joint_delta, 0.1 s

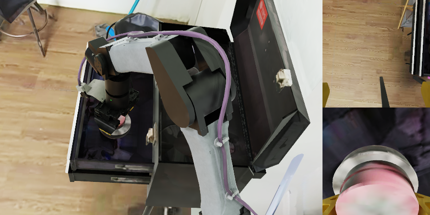R joints 31 127 84 -49 0 -24, 339 -32 -37, -2 -2 -100, 82 -58 -1, 58. L joints 12 77 97 -82 5 12, 279 273 299, 47 1 -88, -2 -100 -1, 93. Camera -121 -3 700, 55 -17 -82, -9 -99 14

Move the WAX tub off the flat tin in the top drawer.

R500486516485501500488
